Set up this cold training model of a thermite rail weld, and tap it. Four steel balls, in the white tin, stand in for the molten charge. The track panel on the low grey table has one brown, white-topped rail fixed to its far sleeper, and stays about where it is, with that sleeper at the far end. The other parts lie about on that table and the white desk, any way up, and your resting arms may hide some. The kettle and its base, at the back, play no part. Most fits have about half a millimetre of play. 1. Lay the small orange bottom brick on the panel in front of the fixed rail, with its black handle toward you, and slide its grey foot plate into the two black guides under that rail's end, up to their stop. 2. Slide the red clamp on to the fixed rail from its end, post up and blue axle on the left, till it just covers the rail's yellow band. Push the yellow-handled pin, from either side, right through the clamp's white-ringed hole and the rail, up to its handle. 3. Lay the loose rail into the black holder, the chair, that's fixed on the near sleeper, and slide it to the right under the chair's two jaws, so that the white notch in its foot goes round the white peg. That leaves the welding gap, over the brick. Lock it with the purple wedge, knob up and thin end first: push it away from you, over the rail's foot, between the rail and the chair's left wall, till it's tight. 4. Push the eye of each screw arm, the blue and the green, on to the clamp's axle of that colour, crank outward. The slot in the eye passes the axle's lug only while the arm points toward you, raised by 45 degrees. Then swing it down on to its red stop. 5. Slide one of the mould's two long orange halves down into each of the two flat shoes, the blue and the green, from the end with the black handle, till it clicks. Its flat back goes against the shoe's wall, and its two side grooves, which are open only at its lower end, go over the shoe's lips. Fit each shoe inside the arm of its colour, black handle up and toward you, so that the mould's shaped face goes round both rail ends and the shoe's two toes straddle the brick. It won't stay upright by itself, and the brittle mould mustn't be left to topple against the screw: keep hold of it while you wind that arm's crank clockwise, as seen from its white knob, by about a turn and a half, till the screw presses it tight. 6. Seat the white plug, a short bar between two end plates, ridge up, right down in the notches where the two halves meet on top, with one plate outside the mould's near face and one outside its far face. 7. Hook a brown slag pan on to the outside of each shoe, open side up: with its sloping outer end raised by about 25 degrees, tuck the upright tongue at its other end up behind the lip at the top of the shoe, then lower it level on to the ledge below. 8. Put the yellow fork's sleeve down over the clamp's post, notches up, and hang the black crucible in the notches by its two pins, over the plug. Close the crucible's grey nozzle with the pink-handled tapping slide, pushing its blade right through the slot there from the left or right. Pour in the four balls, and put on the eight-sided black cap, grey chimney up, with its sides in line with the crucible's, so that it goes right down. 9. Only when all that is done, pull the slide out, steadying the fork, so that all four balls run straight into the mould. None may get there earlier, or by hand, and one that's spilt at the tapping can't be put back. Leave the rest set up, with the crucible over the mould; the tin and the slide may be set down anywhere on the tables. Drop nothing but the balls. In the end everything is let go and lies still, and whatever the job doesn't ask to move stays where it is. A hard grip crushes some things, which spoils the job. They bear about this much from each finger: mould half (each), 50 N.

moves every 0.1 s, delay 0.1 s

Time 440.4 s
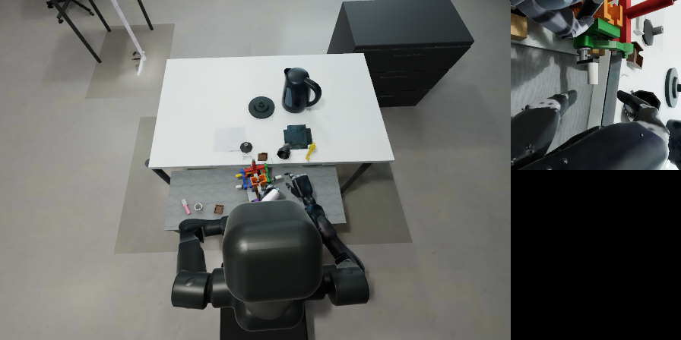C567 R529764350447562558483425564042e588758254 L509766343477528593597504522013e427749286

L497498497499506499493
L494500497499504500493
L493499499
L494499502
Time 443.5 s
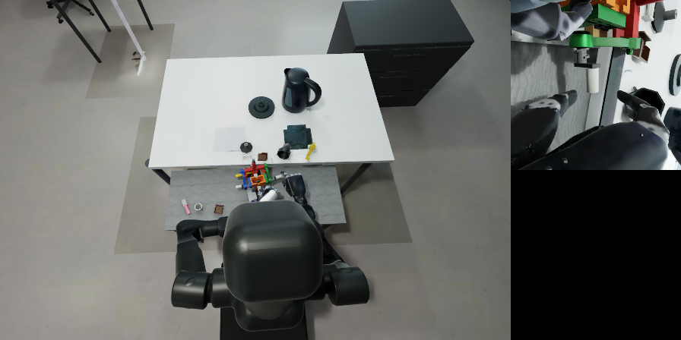C567 R525768353463567564480426565042e574763253 L507766342478528593598503522013e424748286

R494505506
R494501507e488502503
R495502507e487502502
R495504506
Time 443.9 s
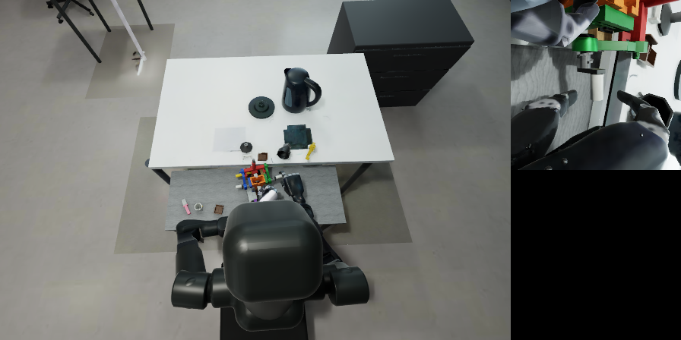C567 R523771355462567563479427565042e572763254 L507766342478528593598503522013e424748286

R497502505
R497501505
R497501506502500501500
R497500505
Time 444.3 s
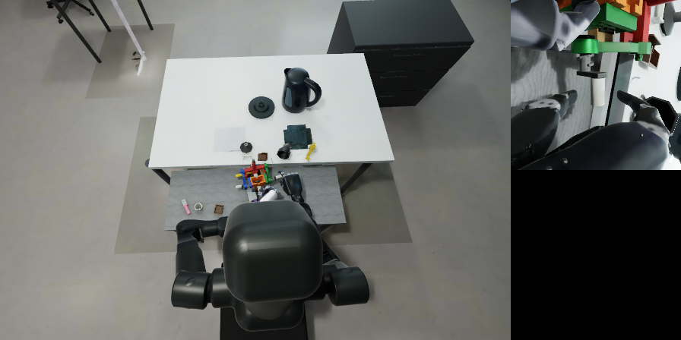C567 R522773357462567564480427565042e569763255 L507766342478528593598503522013e424748286

R498499503
R499497501
R499497501501500500460
R500498501500500500460
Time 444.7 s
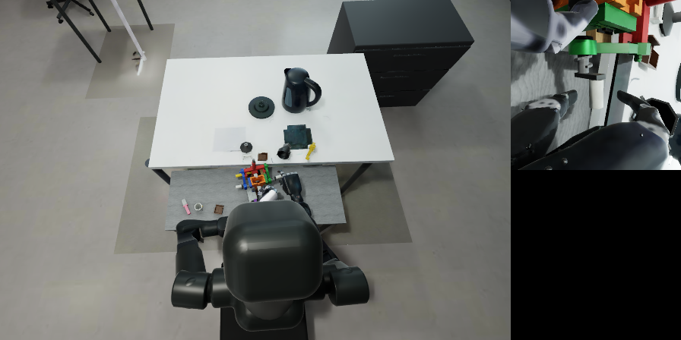C567 R522774357462567564480426565027e569763255 L507766342478528593598503522013e424748286

R500499500500500500490
R500499500500500500492
R501500500500500500492
R501500500500500500492
Re495501498
Re495501498
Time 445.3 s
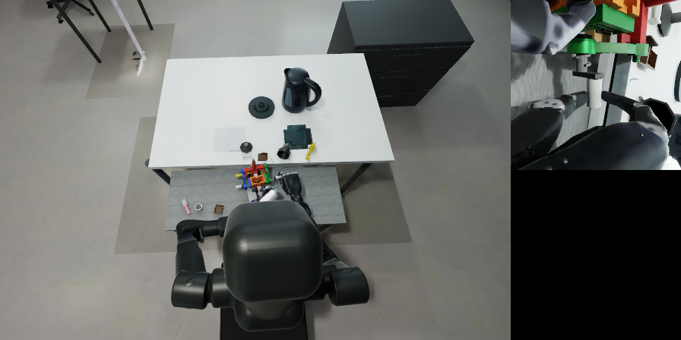C567 R521773357462566564480426564013e569763256 L507766342478528593598503522013e424748286

hold
hold
hold
hold
R498503508
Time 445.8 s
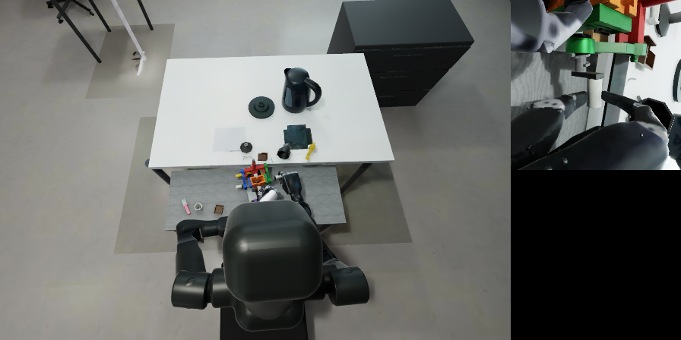C567 R521773358461566564480426564013e568763256 L507766342478528593598503522013e424748286

R496505516
R496509515
R497512510
R499514503
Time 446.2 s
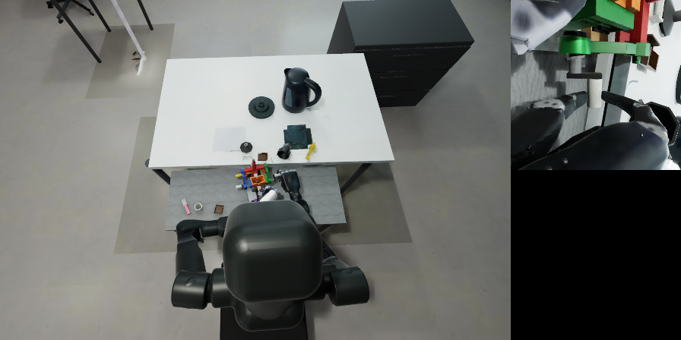C567 R520776361461566564480426564013e566763259 L507766342478528593598503522013e424748286

R499518499
R500518495
R502519491
R503516487
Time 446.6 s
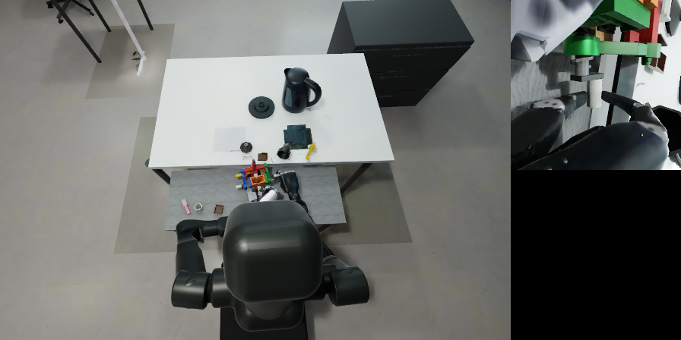C567 R519780362461565565481425563013e565763259 L507766342478528593598503522013e424748286

R504514483
R504507482
R504501482
R504498486
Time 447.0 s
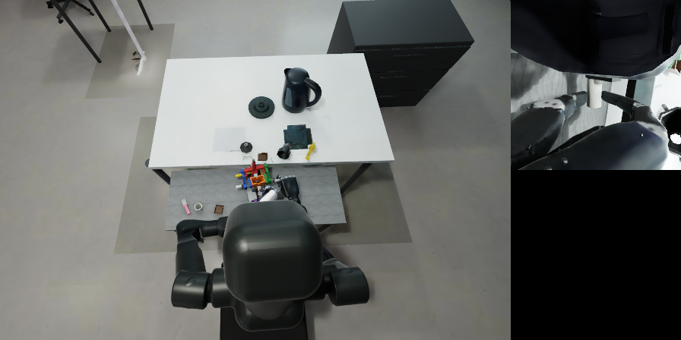C567 R520783356461566565481426564013e565764255 L507766342478528593598503522013e424748286

R504496489
R503495492
R503494494
R502493497
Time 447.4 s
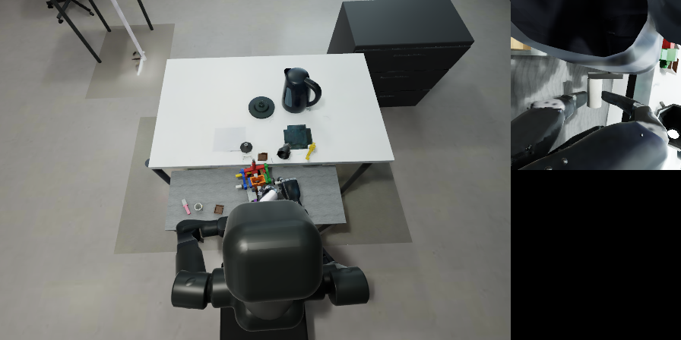C567 R521781353461565565481426564013e566764251 L507766342478528593598503522013e424748286

R502491499
R501490500
R500489501
R499488504
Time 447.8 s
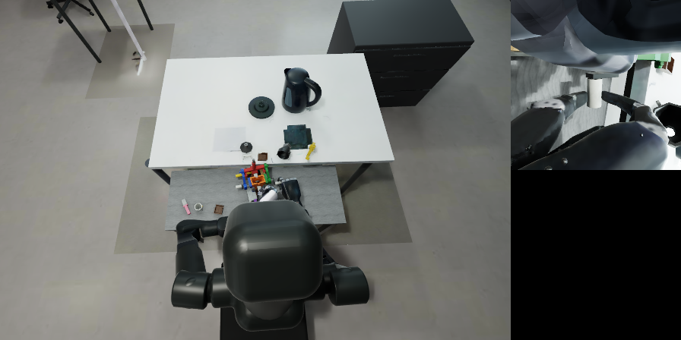C567 R521779352461566564481426565013e567764250 L507766342478528593598503522013e424748286

R498486507
R497486511
R496486514
R495492516
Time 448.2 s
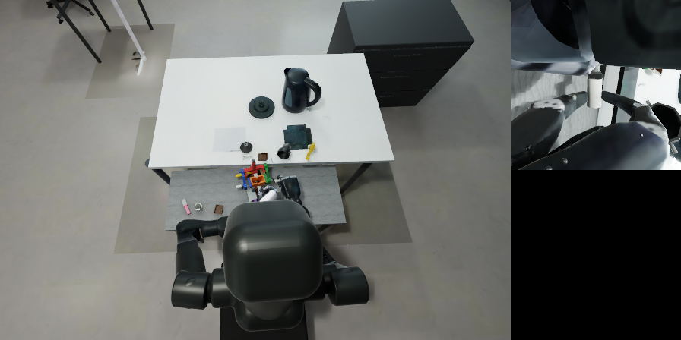C567 R520775354461566564481426565013e567764252 L507766342478528593598503522013e424748286

R495496517
R495501516
R496506515
R497512509
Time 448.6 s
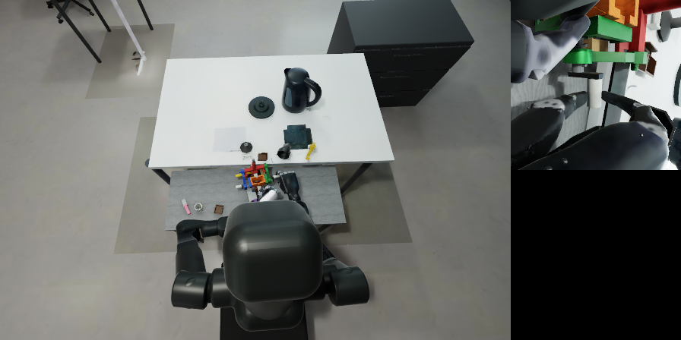C567 R518774359461566564480426564013e565763257 L507766342478528593598503522013e424748286

R498514505
R499512502
R500512499
R500513498
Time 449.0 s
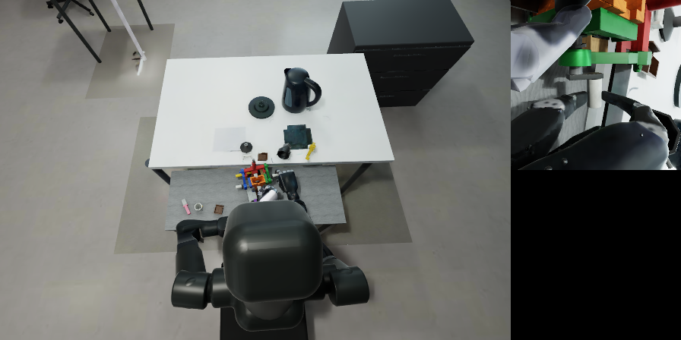C567 R518777361461565566480425563013e564763259 L507766342478528593598503522013e424748286

R501513498
R501514497
R502514496497501499492
R503515494497501499492
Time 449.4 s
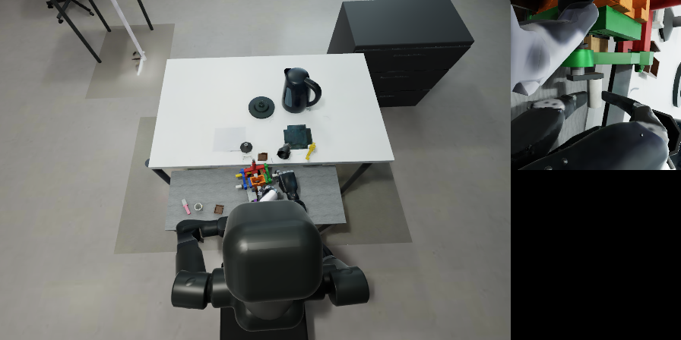C567 R518777362461563567481423561013e564763260 L507766342478528593598503522013e424748286

R503516493497501499492
R504516492496501499492
R504516492496501499492
R504516492496500499492
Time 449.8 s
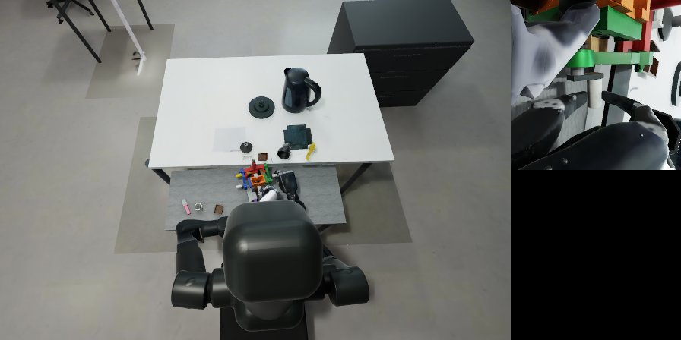C567 R518777362461563568481423561013e563763259 L507766342478528593598503522013e424748286

R503516492496500499492
R503516493495500499492
R503516493495500499492
R502516492496500500492
R502516492496500500492
R503516493496500499492
R503516493495500499492
